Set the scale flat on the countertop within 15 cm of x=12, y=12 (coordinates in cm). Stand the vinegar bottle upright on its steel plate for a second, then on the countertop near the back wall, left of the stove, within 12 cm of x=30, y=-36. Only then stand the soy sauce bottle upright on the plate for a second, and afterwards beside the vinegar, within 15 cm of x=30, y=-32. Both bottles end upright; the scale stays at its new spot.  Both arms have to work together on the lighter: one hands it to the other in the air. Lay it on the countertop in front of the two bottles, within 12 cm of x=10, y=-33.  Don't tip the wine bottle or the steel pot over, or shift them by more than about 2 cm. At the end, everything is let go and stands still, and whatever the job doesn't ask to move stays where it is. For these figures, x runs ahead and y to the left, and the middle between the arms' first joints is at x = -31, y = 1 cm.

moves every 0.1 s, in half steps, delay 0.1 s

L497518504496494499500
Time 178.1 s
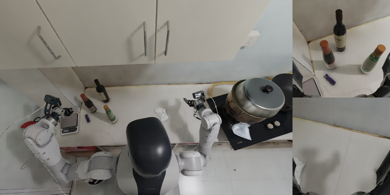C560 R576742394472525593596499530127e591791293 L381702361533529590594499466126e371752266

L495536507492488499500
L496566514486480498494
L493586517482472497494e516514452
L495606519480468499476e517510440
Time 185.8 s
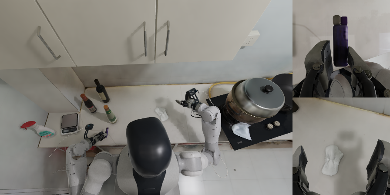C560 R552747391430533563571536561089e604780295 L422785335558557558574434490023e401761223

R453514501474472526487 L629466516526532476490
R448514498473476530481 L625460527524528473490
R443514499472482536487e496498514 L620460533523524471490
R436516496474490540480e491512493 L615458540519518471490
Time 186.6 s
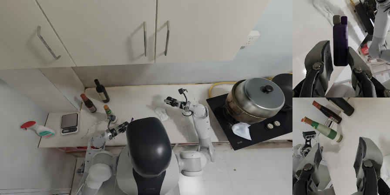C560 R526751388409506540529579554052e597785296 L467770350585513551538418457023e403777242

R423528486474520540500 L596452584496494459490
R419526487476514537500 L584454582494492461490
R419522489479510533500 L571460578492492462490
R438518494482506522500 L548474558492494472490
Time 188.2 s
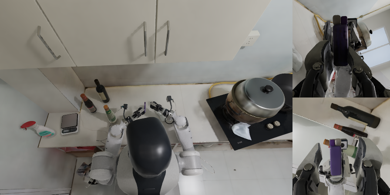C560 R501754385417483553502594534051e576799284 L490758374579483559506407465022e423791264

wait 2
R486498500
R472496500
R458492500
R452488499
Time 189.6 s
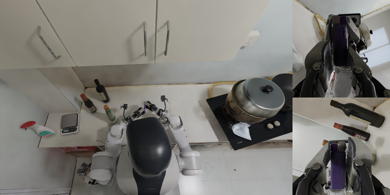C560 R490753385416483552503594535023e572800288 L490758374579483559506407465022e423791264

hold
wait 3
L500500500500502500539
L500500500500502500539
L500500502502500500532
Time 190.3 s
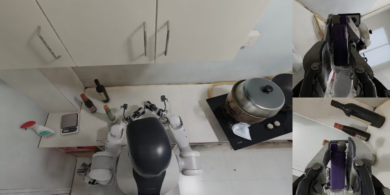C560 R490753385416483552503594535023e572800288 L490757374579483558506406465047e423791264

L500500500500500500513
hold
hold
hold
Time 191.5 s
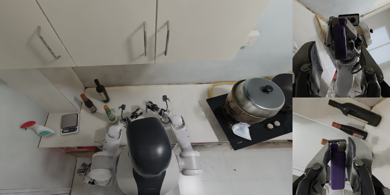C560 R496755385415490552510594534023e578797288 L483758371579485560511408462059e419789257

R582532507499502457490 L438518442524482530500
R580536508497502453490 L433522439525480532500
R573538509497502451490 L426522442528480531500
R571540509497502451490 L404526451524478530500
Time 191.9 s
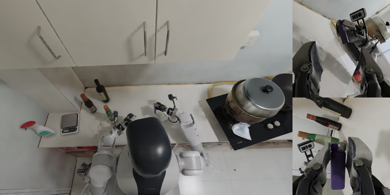C560 R512764386417520552540586531023e593790290 L469761359573488568537423447059e415781240

R573540509497502451490 L385526458520476529500
R577540510497502451490 L373524468516474529500
R577542510495500451490 L370524474512474526500
R579544510495500451490e544446515 L370524480510478524500
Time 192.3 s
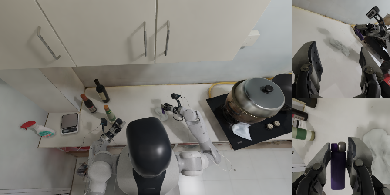C560 R527774387430549551568568529023e606778294 L445765352563492577559440446059e415772226

R583542511497502451490e539448512 L369524486509480524500
R588540508497500453490 L365524493503480521496
R592540504497500451490 L367522498499482518500
R601538501499500451490 L368520504497486520500
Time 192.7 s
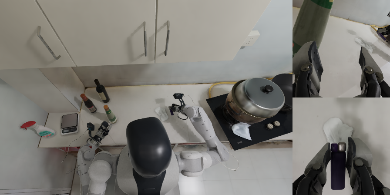C560 R546783389452572550588540527023e615767294 L419769350553497585573452452057e411768223

R606536496501498452490 L367520510493488517500e435478516
R610540493503500452490e542428466 L368520516489490517500e422472522
R607548488505498454490e539426459 L370522518487492516500
R579560488502498460490 L371520523485494516500
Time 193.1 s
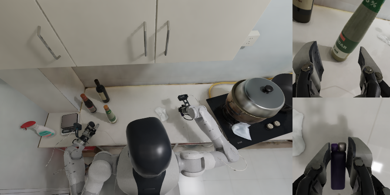C560 R568791388478582553595507529023e621756291 L392773353547509588582458461057e398763228

R549568487499500469490 L371518525484492514500
R518556491498498484490 L368518526485490516500
R507540493499500492490 L368520526485488518500
R501528496 L370518527487486518500
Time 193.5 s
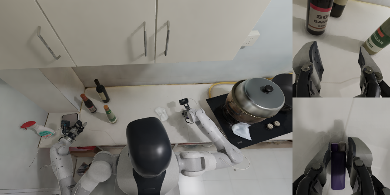C560 R575801387491584553595492529023e623752288 L366777358539523589588463471057e385757237

R498526498 L371516525489484521500
R498516498 L371516525489482521500
R500506498 L373516525491482521500
L387514523493484521500
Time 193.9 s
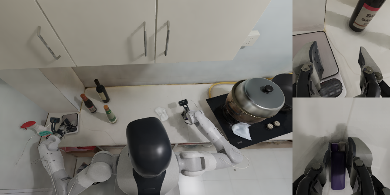C560 R575805387491584553595492529023e623753288 L340781363524536590596476484057e377754246

L402512519493484517500
L431506516496488512500
L452506511496492510500
L477504505499496504500
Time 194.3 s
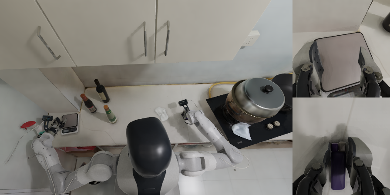C560 R575805387491584553595492529023e623753287 L324783366512541590599486493057e373752253

L494500501
hold
hold
R500500500500500500534
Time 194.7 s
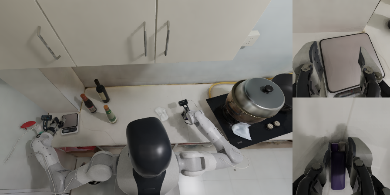C560 R575805387491584553595492529023e623753287 L323783367511541591599486494057e373751255

R500500500500500500534
R500500500500500500527
R500500500500500500509
hold
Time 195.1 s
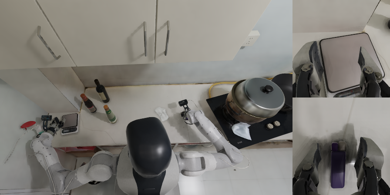C560 R575805387491584553595492529055e623753287 L323783367511541591599486494057e373751255

hold
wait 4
R500490500
R500480500
R488454500499496504500
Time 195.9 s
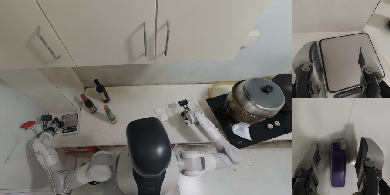C560 R575803386491585552595492529056e623753288 L323783367511541591599486494057e373751255

R478434501501494508500
R444424497497494518500
R413430489490494527500
R384444488487494530500
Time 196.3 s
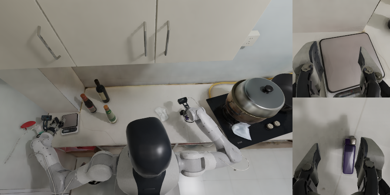C560 R564791384478586547594506533056e621755293 L323783367511541591599486494057e373751255

R379458485483496530500e466530566
R373470482485494530510e468518560
R381478486490494525510
R375484483499492520513
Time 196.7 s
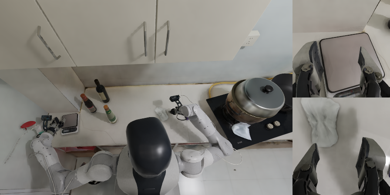C560 R539785380460584537590529533064e614762304 L323783367511541591599486494057e373751255

R372484480505490517509
R374488478514486514511e468514540
R377490481521486511508e468510538
R378496477528486504512
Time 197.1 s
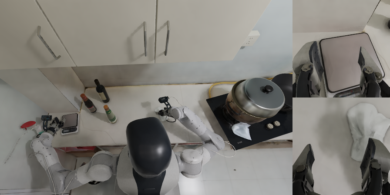C560 R514782377449575541584534542078e605768312 L323783367511541591599486494057e373751255

R370494476534482503508
R367498471536480504512
R369500472538480504508
R368504465536476505512
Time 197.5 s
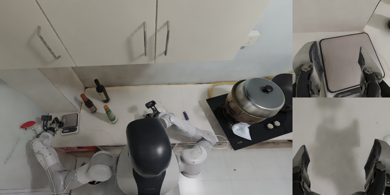C560 R488781374442560555578522559093e594774318 L323783367511541591599486494057e373751255

R368506463533474509509
R372510462531474511507e430550495
R375516460528474512500e431550487
R373518460524472516500
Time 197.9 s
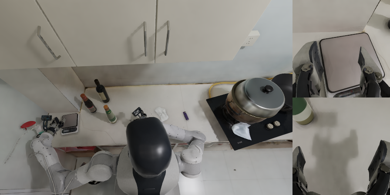C560 R462781368427540556564510576103e581781320 L323783367511541591599486494057e373751255

R376520465524472514500
R390516479522476514500
R403514489517478511500
R433512502511486506500
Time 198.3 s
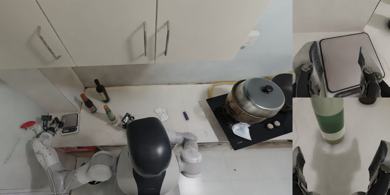C560 R439783363414523546548503588103e570786319 L323783367511541591599486494057e373751255

R454506509507492505500e464508500
R477500507e478506497
R491500503
hold
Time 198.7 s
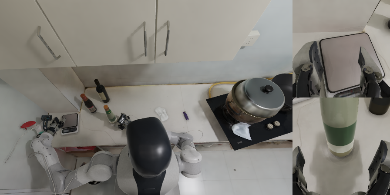C560 R433784364412520544545501589103e565787320 L323783367511541591599486494057e373751255

hold
hold
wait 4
R487500506 L494518497496502499500
R474500514 L489536494494502499500
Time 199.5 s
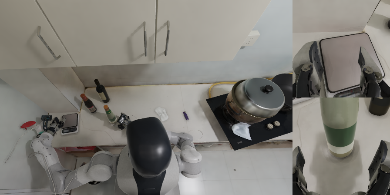C560 R432784364412520544545501589103e562787320 L323784366512541590599485493057e372752255

R456498524500500500494 L488542496494500499500
R444498532500500498494 L494538499496502499500
R442498534500500498493 L498534500e492488513
R446498534502502500495 L498530500e491486509
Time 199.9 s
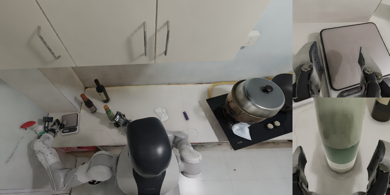C560 R423784369412520544545501589097e555785322 L322791366513543589599485493057e372752258

R462498524 L501524496
R475500516 L501510496
R489500508500500500460
R495498503500500500460 Le495490503
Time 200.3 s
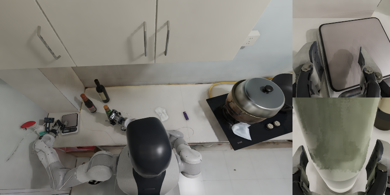C560 R416784373413520544545501589081e547783324 L322795366513544589599485493057e371750258

R500498502500500500460 Le495490503
R500498500500500500460
R500498500500500500460
R500498500500500500460
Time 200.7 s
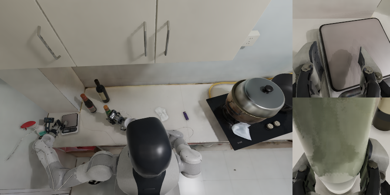C560 R416784373413520544545501589068e547783324 L322794366513543589599485493057e371749258

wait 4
R500490500 L510500502500506500500
R500480500 L522500503500510500500
R506456501 L532500505500514500500
R514432504 L546500505500518500500
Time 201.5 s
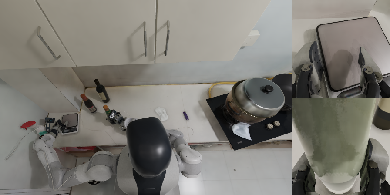C560 R416783373413522544545501589068e549783325 L325794366518544588598485487057e370748258

R551438510503504505490 L552500506500518500500e493478495
R587462511504506503490 L556500505500516500500e491474491
R612488511502508502490 L567506500498514500500
R616492506501506504490 L575504501498512500500
